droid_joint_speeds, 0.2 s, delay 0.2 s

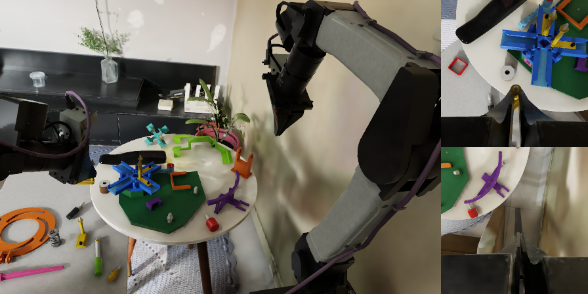R joints 2 78 85 -72 1 1, 270 -302 238, 42 0 -91, 1 -100 0, 1. L joints -27 83 35 17 15 8, 328 101 98, 63 -60 -48, -69 -73 1, 6. Camera -269 -20 560, 80 -24 -55, -21 -97 11

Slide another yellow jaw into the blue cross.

[0.00, 0.00, 0.00, 0.00, 0.00, 0.00, 0.98, 0.22, 0.61, 0.82, -0.70, 0.80, 0.66, 1.00]
